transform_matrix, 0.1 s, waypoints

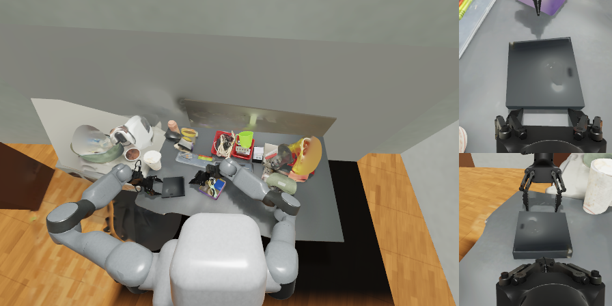R 438 179 57, -11 76 -64, 99 15 0, 2. L 415 357 16, 2 -50 -87, -100 -6 0, 75. Camera 42 -46 1295, 44 -1 -90, 2 -100 2
right matrix: -0.097 0.989 -0.113 0.438 0.637 0.149 0.756 0.179 0.765 0.001 -0.644 0.057; gripper: 0.002
left matrix: 0.051 -0.998 0.024 0.415 -0.865 -0.056 -0.499 0.357 0.499 0.004 -0.866 0.016; gripper: 0.075

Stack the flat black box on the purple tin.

right matrix: -0.098 0.988 -0.117 0.436 0.637 0.152 0.756 0.197 0.765 -0.001 -0.644 0.038; gripper: 0.001
left matrix: 0.040 -0.999 0.028 0.415 -0.866 -0.049 -0.498 0.357 0.499 -0.005 -0.867 0.016; gripper: 0.076
